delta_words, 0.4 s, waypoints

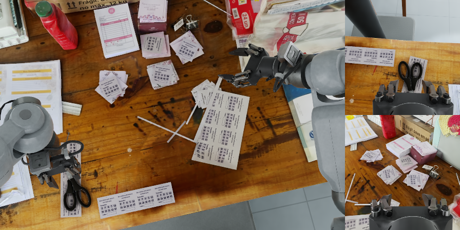R 141 1081 392, -64 71 30, 43 0 90, 69. L -264 1111 89, 9 94 -33, -96 -1 -29, 54. Camera 1200, 0 97 23, 100 0 0

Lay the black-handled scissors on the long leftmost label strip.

R right 0 tipaway 0 close 1 L right 6 up 17 near 2 tipaway 0 open 1
